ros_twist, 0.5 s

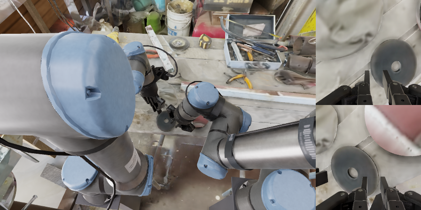R 266 26 42, 18 26 -95, -54 -78 -31, 21. L 327 113 40, -17 -24 -95, -55 -78 30, 21. Camera -114 9 764, 54 12 -83, 13 -99 -6

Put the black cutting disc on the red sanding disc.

right_twist: {linear: {x: 0.003, y: 0.004, z: -0.015}, angular: {x: 0.00, y: 0.00, z: 0.00}}
right_gripper: {position: 0.021}
left_twist: {linear: {x: -0.003, y: -0.006, z: -0.014}, angular: {x: 0.00, y: 0.00, z: 0.00}}
left_gripper: {position: 0.021}
